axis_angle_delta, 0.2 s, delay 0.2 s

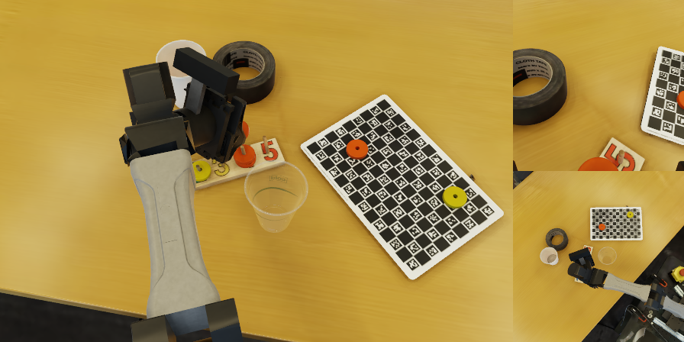R 592 78 94, 67 -51 -53, -56 -82 8, 33. Camera 142 6 755, 50 4 -86, 6 -100 -1

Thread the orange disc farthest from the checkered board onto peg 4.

position: -0.2 -0.5 -0.7; rotation: -0.45 0.83 -0.34 1.5; gripper: 0.0
